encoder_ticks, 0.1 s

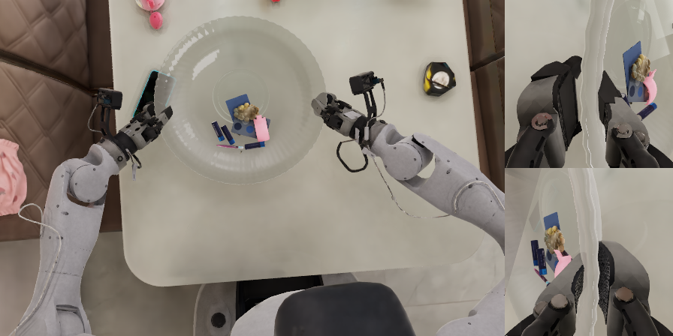R joints -24 -35 6 -99 26 3 5, 511 -82 131, 60 70 -37, 30 -64 -71, 6. L joints 62 -35 -58 -83 -13 -19 -33, 519 260 128, 61 -70 -38, -30 -64 71, 8. Camera 291 81 1322, 7 -1 -100, -8 -100 0
1773,1646,2111,923,2341,2077,2106,6,2753,1650,1384,1106,1904,1832,1672,8

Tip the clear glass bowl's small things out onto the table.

1778,1590,2116,1011,2301,2033,2084,0,2691,1587,1392,1205,1951,1768,1677,0
